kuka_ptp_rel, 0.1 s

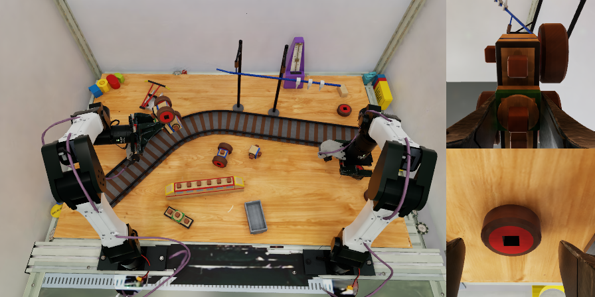R joints -14 102 69 -58 -4 -102, 298 -404 36, -2 8 -100, 100 -3 -2, 76. L joints 16 104 71 -61 74 -101, 360 231 201, 25 -93 -26, 91 32 -25, 31. Camera -178 10 953, 51 3 -86, 2 -100 -2

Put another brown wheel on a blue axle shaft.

R: PTP_REL {A1 -0.08, A2 0.33, A3 -0.29, A4 0.46, A5 -0.12, A6 -0.08}
R: GRIP(76.2)
L: PTP_REL {A1 0.00, A2 0.01, A3 0.00, A4 0.00, A5 0.01, A6 0.05}
L: GRIP(18.5)
